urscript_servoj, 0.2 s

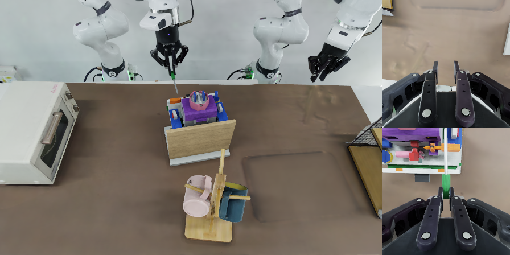R joints 28 -23 13 -126 -1 117 32, 365 -82 300, 23 7 -97, 21 -98 -3, 12. L joints -19 -28 11 -124 5 97 -10, 410 430 316, 0 0 -100, 11 -99 0, 28. Camera 1031 -35 884, -58 3 -81, 1 100 2
servoj([0.4906, -0.3962, 0.2320, -2.2034, -0.0197, 2.0485, 0.5543]) # right
rq_move(220) # right
servoj([-0.3350, -0.4944, 0.1918, -2.1663, 0.0860, 1.6977, -0.1807]) # left
rq_move(173) # left

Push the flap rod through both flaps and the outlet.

servoj([0.5037, -0.3561, 0.3429, -2.1201, -0.0640, 2.0071, 0.6983]) # right
rq_move(255) # right
rq_move(174) # left
